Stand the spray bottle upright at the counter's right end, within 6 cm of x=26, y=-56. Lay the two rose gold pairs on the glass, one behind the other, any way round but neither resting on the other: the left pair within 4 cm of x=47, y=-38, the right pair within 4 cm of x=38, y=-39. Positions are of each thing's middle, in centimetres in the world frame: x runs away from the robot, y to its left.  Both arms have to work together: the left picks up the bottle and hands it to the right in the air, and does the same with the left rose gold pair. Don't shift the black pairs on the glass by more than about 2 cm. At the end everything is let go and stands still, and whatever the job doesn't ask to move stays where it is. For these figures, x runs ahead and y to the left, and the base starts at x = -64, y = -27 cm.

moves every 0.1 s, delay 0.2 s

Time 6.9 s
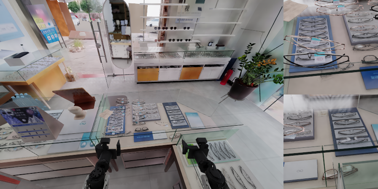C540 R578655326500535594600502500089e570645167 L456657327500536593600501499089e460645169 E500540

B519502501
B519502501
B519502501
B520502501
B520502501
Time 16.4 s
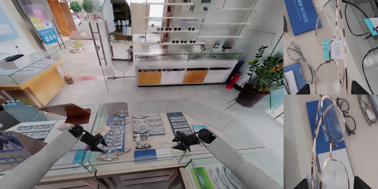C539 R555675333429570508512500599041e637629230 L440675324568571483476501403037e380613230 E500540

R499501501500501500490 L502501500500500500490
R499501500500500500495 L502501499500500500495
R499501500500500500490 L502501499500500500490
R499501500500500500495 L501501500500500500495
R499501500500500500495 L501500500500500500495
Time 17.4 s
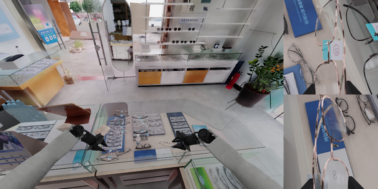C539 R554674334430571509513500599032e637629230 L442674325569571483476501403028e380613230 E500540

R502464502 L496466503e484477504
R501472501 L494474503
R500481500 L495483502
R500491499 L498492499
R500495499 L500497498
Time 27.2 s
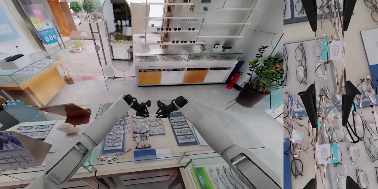C539 R529655380429571504506501600028e609625278 L514655380570571497495501400028e427620285 E500540

R500500500500500500505
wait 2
L500500499499500499523
L500500499499500499523
L499501501500499500514
L498501502
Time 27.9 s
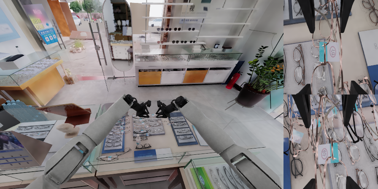C539 R529655380429571504506500600028e609626278 L514655380571570496494500400043e427620285 E500540

R504500499 L496500501
R509500499 L495499501
R522502506 L490497501
R534503512 L487495501
R537504522 L482494500
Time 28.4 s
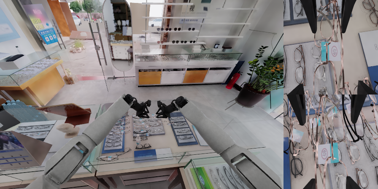C539 R530655380429571504505500600028e609625278 L514654380571570496494500400050e427620285 E500540

R534502527 L480494500
R527500528 L481494499
R522503527 L479494496500499499500
R520508527 L476495494500498498500
R518509524 L475498493
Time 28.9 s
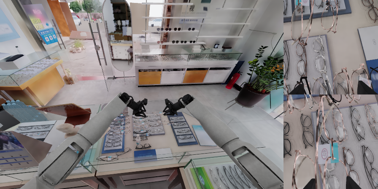C539 R546659390430571504506500600028e610621283 L507650380571570497495501400050e422619284 E500540

R514518519 L472500490499498498500
R510526516 L471498488500497496500
R505520509 L478500490500498497500
R500516503 L475504487499498498500
R500516502501501500500 L473501484499497496500
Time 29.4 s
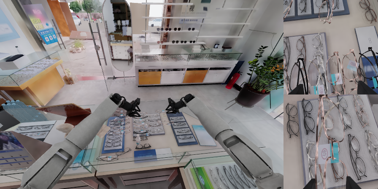C539 R554667400429571504506500600028e604616291 L496647376575566500499501400050e414620277 E500540

R500514502 L472500478500496495506
R501512500 L469505475500496496506
R501507500 L472508470499497496500
R500503500 L478507467499497496500
R500499500500500500523 L483507465500497496500
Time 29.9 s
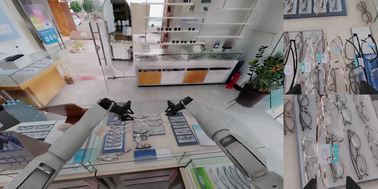C539 R554674401429571505507500600028e601617292 L484646368580560504505501400054e404622264 E500540

R501499500500500500523 L485507464500497496500
R501499501500500500514 L487509462499497496500e484506458
R501499501 L489509462499497496500e486505458
R501494500 L493509462499497496500
R502490500 L494510460499498497500
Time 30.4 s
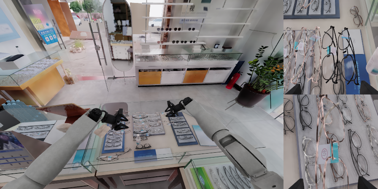C539 R554674401429571505507500600050e601617292 L477647353584553510511502401054e394623246 E500540

R504480500 L494509466499498497500
R508474500 L495506473
R509480501 L497505483500499499500
R507483501 L498502489
R504484499 L497500493
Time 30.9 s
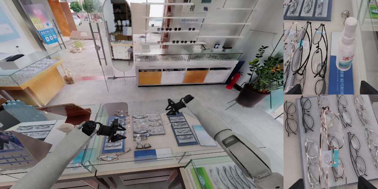C539 R554667401430571505506500600050e604616291 L475650338586549513515500401054e389624230 E500540

R503484499 L497501493
R504488500 L498501494500500499500
R504490500 L499501495
R503491500 L499501496
R502493500 L499500498
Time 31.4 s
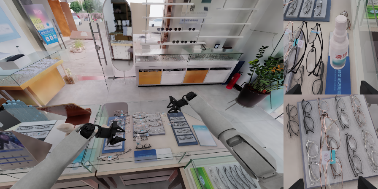C539 R556661401430571505507500600050e607615291 L474650335587548514515500401054e388623227 E500540

R502493500 L498500497
R502492500 L498500497500499499500
R503491500 L498500496
R503493501 L499501496
R502495501 L499500497
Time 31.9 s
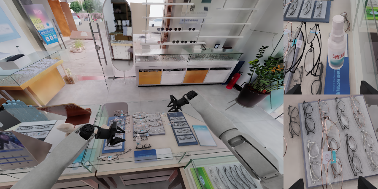C539 R557658400430571505507500600050e608614290 L474650334587547514516500401054e388623225 E500540

R501497501
R501498500
R501498500
R501498500
hold
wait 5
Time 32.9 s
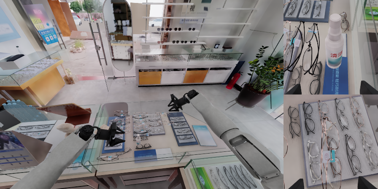C539 R557656401430571505507500600050e609614290 L474650333587547514516500401054e387623225 E500540

L505503500
L509506500
L520512500
L530518501
L524511502
L524509504
L527511506
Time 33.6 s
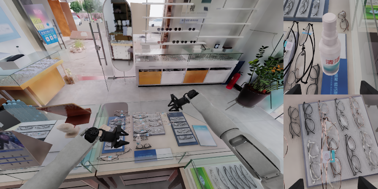C539 R557656401430571505507500600050e609614290 L482655332587547514515500401054e391626225 E500540

L525510506
L526506503
L522505504
L516503505
L514501505
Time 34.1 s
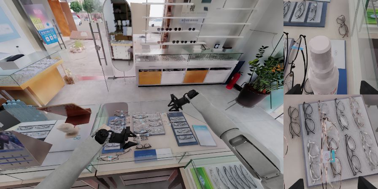C539 R557656401430571505507500600050e609614290 L493660333587547514515500401054e398631228 E500540

L508501503500500500495
L503501502500500501495
L501501502500500501490
L500501502500500500490
L501501501500500500490
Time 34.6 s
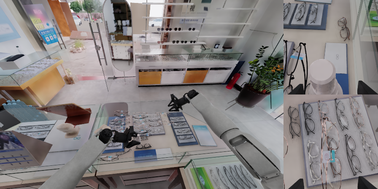C539 R557656401430571505507500600050e609614290 L497660334587546514516500401048e401633230 E500540

L500502501500499500490
L501501501500500500490
L501501500500500500490
L500501500500500500490
L500501500500500500495
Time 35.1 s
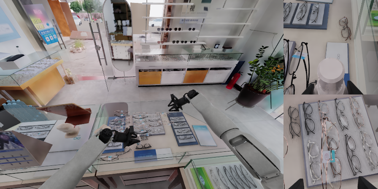C539 R557656401430571505507500600050e609614290 L497660335587547515516501401030e401633230 E500540

L500500500500500500495
L500496500500500500495
L500492500500500500505
L500482499
L500471499
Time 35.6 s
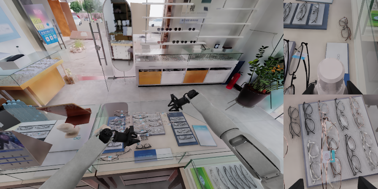C539 R557656401430571505507500600050e609614290 L497660335587547515516500401029e401633230 E500540

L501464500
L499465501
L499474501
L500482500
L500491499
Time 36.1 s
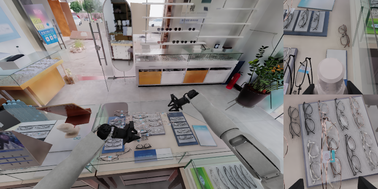C539 R557656401430571505507500600050e609614290 L498648335587546515517500401029e399632232 E500540

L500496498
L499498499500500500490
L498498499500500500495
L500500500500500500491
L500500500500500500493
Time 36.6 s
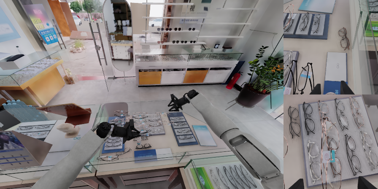C539 R557656401430571505507500600050e609614290 L498645335587546515516501401017e399631233 E500540

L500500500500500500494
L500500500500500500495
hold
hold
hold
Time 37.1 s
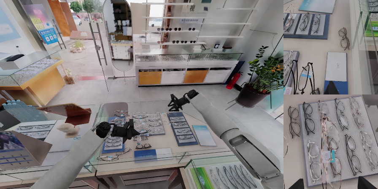C539 R557656401430571505507500600050e609614290 L498644335587546515516501401000e398631233 E500540

L500498500500500500540
L500497500500500500540
L500497500500500500540
L500498500500500500525
L501504499500500500512
L501509499
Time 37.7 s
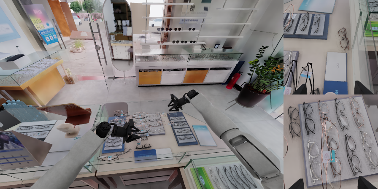C539 R557656401430571505507500600050e609614290 L498644335587546515516501401048e399631232 E500540

L502522499
L502533499
L502536498
L503531497
L502520500
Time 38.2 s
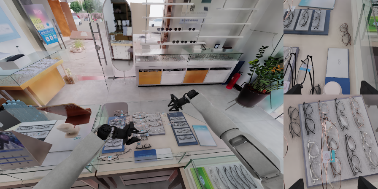C539 R557656401430571505507500600050e609614290 L497652335587547515516501401055e399632232 E500540

L501514501
L501507501500501500495
L501502500500501500495
L502500500500500500490
L501500500501500500490
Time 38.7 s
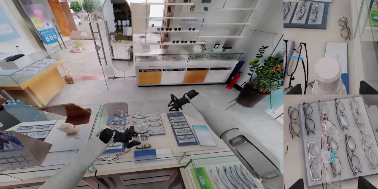C539 R557656401430571505507500600050e609614290 L498661334587547514516500401052e401633230 E500540

L501500500501500500490
L501500500500500500490
L501499500500500499490
L501500500500500499490
L501500500500500500490
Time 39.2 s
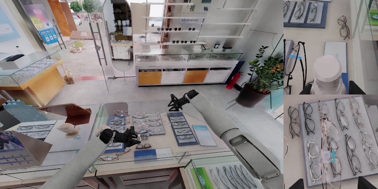C539 R557656401430571505507500600050e609614290 L498661334587547514516500401032e401633230 E500540

L500499500500500500495
L500500500500500500495
L500496500500500500495
L500492501500500500505
L500482500
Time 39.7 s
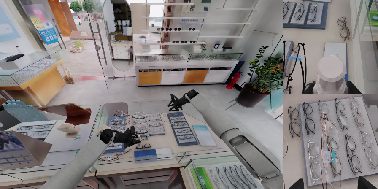C539 R557656401430571505507500600050e609614290 L498661334587547514516500401029e401633230 E500540

L500473500
L500466500
L498465501
L498475500
L499484499
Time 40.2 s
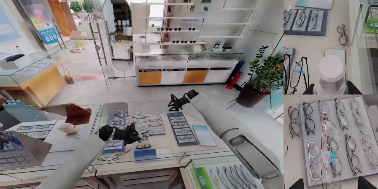C539 R557656401430571505507500600050e609614290 L499650334587546514516500401029e400633231 E500540

L499494499
L500498499
hold
hold
R500499496500500501506 L501499501
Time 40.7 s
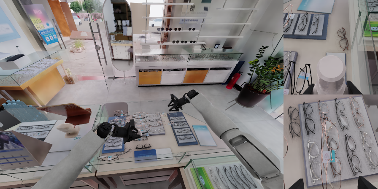C539 R557656401430571505507500600050e609614290 L499645334587546514516500401029e399631233 E500540

R499498491500500502506 L503499501
R498495480500501503500 L509500503500501500500
R498496470500502504500 L514501505500502500500
R497497463500502505500 L517501508
R498499461499502505500 L519499510500502500500
R497498464499501505500 L518499509
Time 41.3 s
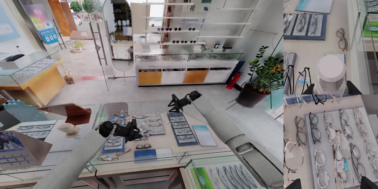C539 R555651393426566507508499600055e614618283 L502645335587547513514500401029e401632236 E500540

R496496465500501505500 L520499510501502499500
R496494464501502506500 L522499510501503499500
R495494463500502506500 L523500510
R496498461499502505500 L524498511501502500500
R495497461500502505500 L525499511500503500500
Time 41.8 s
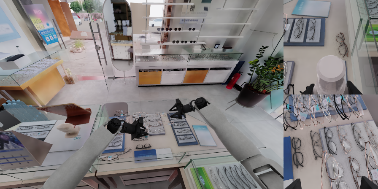C539 R553646376419558510512499599055e623625266 L511646339588547509510500401029e407634243 E500540

R494495462500501506500 L524499511
R495495463500501506500 L522498511500502499500
R495495465500502505500 L519500508
R495497468500501504500 L516501507501502500500
R497500477499501503500 L511500505
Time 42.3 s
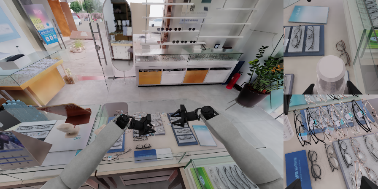C539 R551641359414549514515499599055e629630249 L522646344588547505506500400029e415636251 E500540

R498500482500501503500 L509499505
R498498485 L508499504
R498498486500500502500 L507500503500501500500
R498499488 L507500502
R499499490500501502500 L506500503
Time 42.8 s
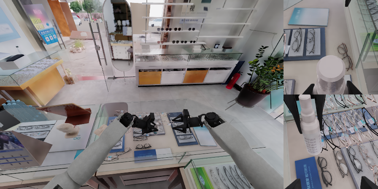C539 R550639349412544515517500599055e631632239 L527646346588547504504500400029e419636255 E500540

R499499492 L505500502
R499500492 L505501502
R499500492500501501500 L505501502500501500500
R499499492 L505501502
R499501495 L503500502
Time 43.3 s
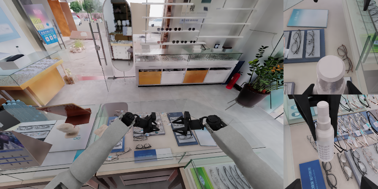C539 R549637345411542516518500598055e631632235 L529646347588547503503500400029e421637256 E500540

R500502498 L502499501
hold
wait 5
R497505500
R494509501
R487519503
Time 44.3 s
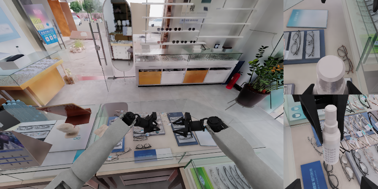C539 R549637343410541517518500598055e631633233 L530646347588547503503500400029e422637257 E500540

R481527505
R485519504
R483515506
R480518508
R477520509
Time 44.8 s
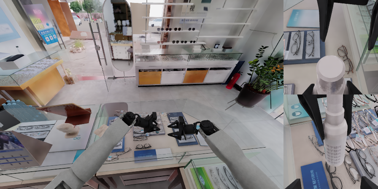C539 R543647344410541516518501598055e627636233 L530646347588547503503500400029e422637257 E500540

R480513504
R484508505
R486504506
R486502507
R486502504
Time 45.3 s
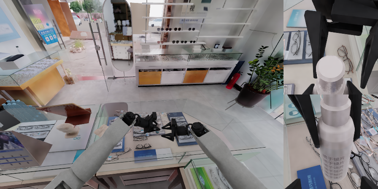C539 R534655346410541516518501598055e620639235 L530646347588547503503500400029e422637257 E500540

R488503503
R492503503
R496501503
R495500503
R493500503
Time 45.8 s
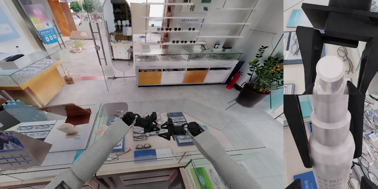C539 R529656347410541516518501598055e617640237 L530646347588547503503500400029e422637257 E500540

R491500503
R492500502
R496500502500500500495
R499500502500500500495
R499501502500500500490
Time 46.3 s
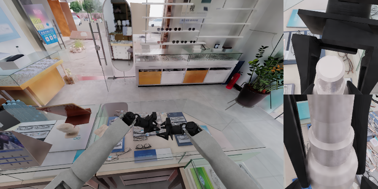C539 R526656348410540516518500598054e616641238 L530646347588547503503500400029e422637257 E500540

R499500501500500500490
R499500501501500500490
R499500501501500500490
R499500500500500500490
R500500500500500500490
